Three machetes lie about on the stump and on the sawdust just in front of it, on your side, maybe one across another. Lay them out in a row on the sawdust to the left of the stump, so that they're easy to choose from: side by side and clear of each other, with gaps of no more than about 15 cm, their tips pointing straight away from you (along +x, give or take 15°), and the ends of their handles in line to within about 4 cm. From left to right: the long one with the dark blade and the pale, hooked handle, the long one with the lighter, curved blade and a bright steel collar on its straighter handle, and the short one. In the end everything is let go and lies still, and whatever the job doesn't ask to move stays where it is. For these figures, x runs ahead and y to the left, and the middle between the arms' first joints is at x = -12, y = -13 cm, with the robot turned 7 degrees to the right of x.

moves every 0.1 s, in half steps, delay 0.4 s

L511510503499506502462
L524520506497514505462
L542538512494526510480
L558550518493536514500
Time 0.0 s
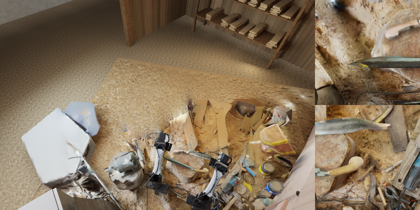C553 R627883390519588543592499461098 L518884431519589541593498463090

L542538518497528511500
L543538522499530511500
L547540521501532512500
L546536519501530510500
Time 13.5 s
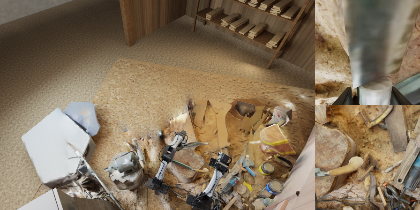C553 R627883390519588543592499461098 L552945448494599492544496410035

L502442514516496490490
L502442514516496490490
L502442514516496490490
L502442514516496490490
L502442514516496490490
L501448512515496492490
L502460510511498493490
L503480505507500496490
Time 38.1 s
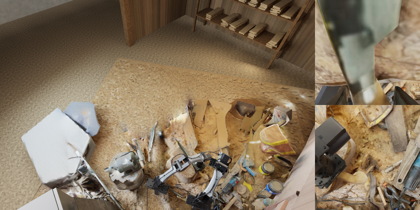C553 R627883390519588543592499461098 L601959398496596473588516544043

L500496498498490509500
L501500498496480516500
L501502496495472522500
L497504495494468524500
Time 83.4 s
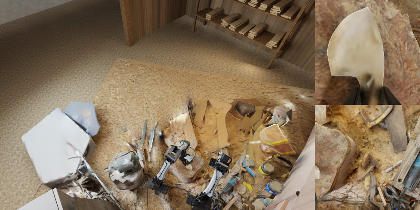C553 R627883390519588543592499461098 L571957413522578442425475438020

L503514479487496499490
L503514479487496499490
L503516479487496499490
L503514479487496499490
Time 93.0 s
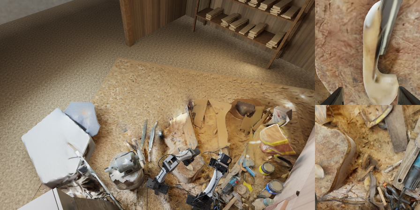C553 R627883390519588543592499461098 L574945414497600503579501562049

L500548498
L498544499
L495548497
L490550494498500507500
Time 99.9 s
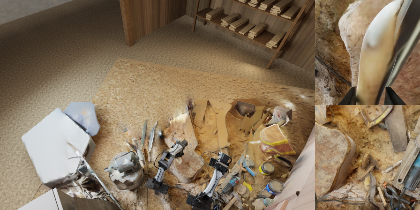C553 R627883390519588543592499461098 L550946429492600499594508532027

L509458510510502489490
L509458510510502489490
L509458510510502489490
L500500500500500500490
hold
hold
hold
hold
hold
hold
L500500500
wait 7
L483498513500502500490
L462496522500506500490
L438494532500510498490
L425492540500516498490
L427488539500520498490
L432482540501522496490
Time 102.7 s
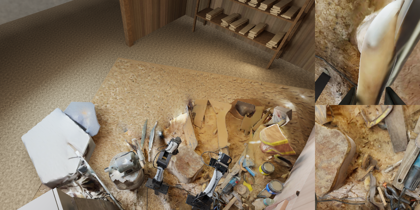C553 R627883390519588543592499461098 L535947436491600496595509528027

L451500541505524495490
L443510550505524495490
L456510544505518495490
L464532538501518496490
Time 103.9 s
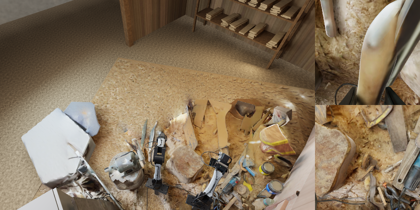C553 R627883390519588543592499461098 L508958448494600496599507509026

L494572518505508495490
L496588517505508495490
L497574511503506495490
L496574509501504496490
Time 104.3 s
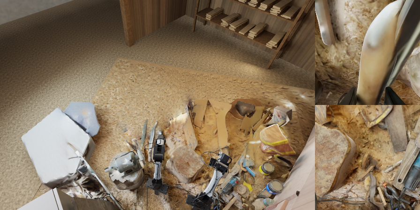C553 R627883390519588543592499461098 L506971449494600495600507504026

L497576513503504497490
L496588516503506497490
L499568511503504497490
L498562509503504495490
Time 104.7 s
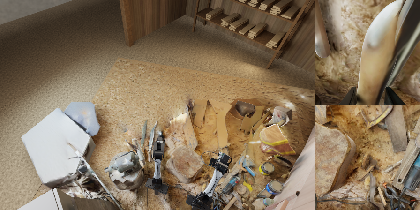C553 R627883390519588543592499461098 L505981449494600494600507502026

L501556512505502495490
L501560512505502495490
L501550506
L504540509
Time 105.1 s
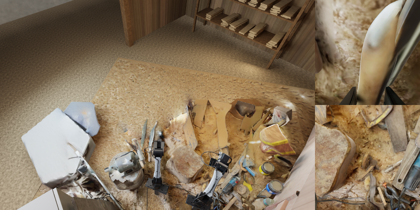C553 R627883390519588543592499461098 L504993449494600495600506500026

L504532516
L504532516
L505532513
L505528513
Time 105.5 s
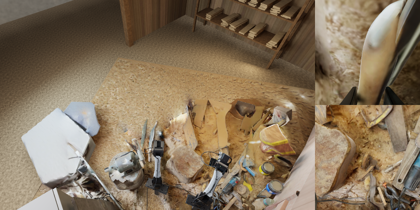C553 R627883390519588543592499461098 L503999449494600495600506500025

L505524513
L506524515
L506524515
L505522513
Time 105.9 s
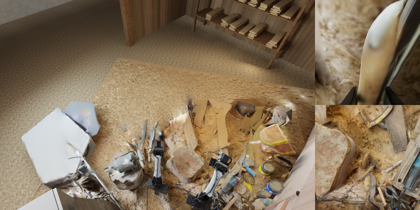C553 R627883390519588543592499461098 L504999450494600496600506500025

L506516509
L506512507
L506510507
L506510507
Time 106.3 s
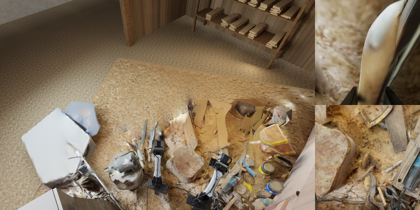C553 R627883390519588543592499461098 L504999451494600496600506500024

L505510505
L505510505
L505510505
L505510505
L505510505
L505508505
L505508503
L502506501500500498479
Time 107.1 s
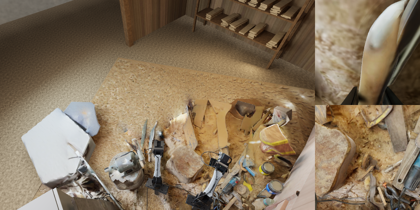C553 R627883390519588543592499461098 L504999451494600496600506500024

L502506500500500498479
L502506501500500500479
L502506501
L502506501
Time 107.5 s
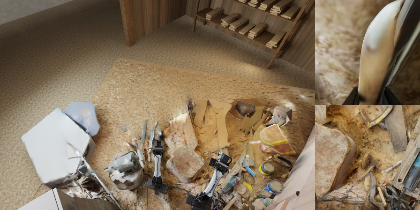C553 R627883390519588543592499461098 L504999451495600496600505499022

L502506501
L502506501
L502506501
L502506501
L502506500
L500504500
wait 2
L500504498500500500534
L500504500500500500534
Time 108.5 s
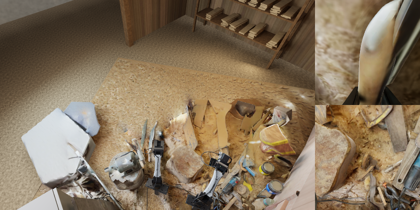C553 R627883390519588543592499461098 L504999451495600495600505499022

L500502498500500500527
L498502492
L498502486
L498502486
L498502484
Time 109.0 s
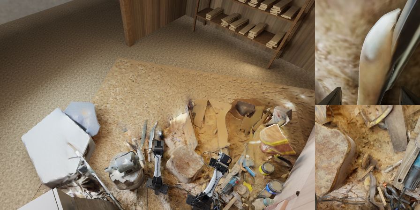C553 R627883390519588543592499461098 L504999453495600498600505499054

L500482485
L500462485
L500424485
L501386489
L497354503508504498500
L490346511516506496500
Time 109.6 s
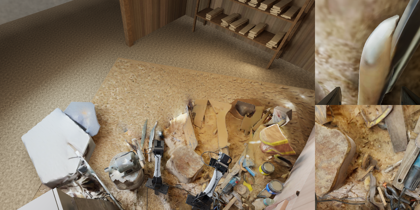C553 R627883390519588543592499461098 L504999453495600498600505499054

L483352506519510495500
L475362508523512494500
L473366509525514494500
L475366515528516495500
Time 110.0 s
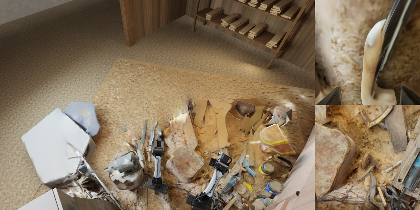C553 R627883390519588543592499461098 L504986458496600507600504498054

L479370516528516495500
L482374517530516495500
L485390514525514494500
L487400516523514494500
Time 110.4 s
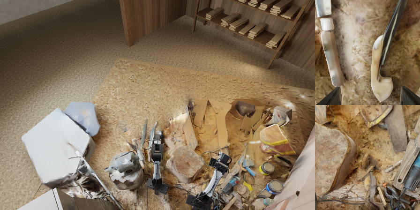C553 R627883390519588543592499461098 L500964463499597523600502494054

L491416515519512495500
L495426512517510496500
L500446506512508497500
L500460502508506498500
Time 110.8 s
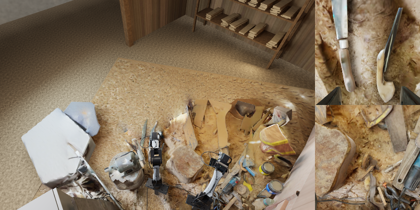C553 R627883390519588543592499461098 L497950467503594535599500490054

L502470500506504499500
L500474498506504500500
L500474498506502500500
L500474498506502500500
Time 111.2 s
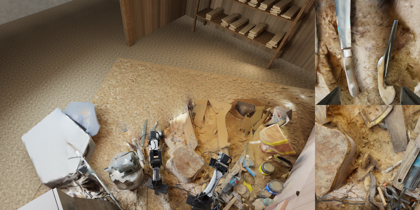C553 R627883390519588543592499461098 L496945468506592538599499487054

L500472498508502500500
L500474498506502500500
L500474498506502500500
L500474498506502500500
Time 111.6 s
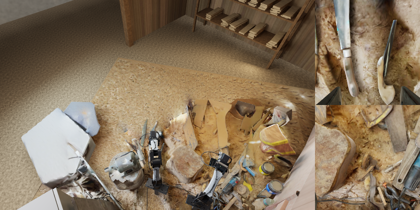C553 R627883390519588543592499461098 L496945468506592538599500486054

L500474498506502500500
L500474498506502500500
L500476498506502499500
L500486498
hold
L499504496
L499504496
L499504496
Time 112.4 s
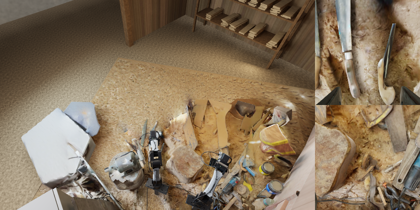C553 R627883390519588543592499461098 L496941468506591541599500485054

L500504498
L500504498
L500504498
L500504498
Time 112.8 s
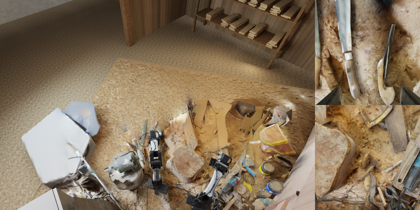C553 R627883390519588543592499461098 L496941468506591541599500485054

L500504498
L500504498
L500504498
L500504498
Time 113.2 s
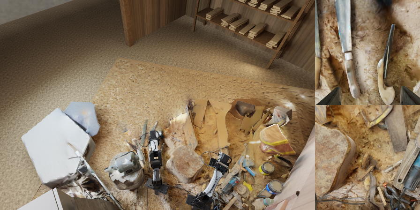C553 R627883390519588543592499461098 L496941468506591541599500485054

L500504498
L501504498
L501504498
L501504498
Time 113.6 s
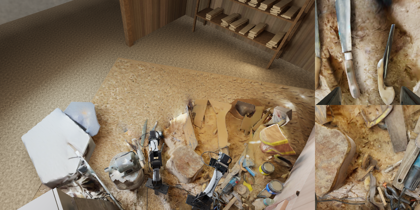C553 R627883390519588543592499461098 L496941468507591541599499485054

L501504498
L501504498
L501504498
L501504498
done
